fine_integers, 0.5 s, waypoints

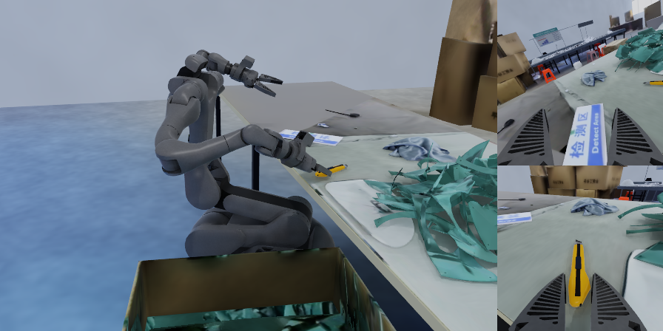R 273 -161 19, 53 67 -52, 78 -63 0, 48. L 14 330 245, 94 -1 -34, -11 -95 -29, 119. Base. Camera 321 -1764 619, -20 92 -34, 98 21 0
27283,-16078,1895,-21812,-10450,-12256,4779,1430,33028,24469,-24079,3834,-16910,11891,0,0,0

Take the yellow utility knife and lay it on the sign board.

27313,-16148,1992,-21805,-10485,-12285,0,1427,33026,24471,-24078,3834,-16911,11890,-2,0,-4
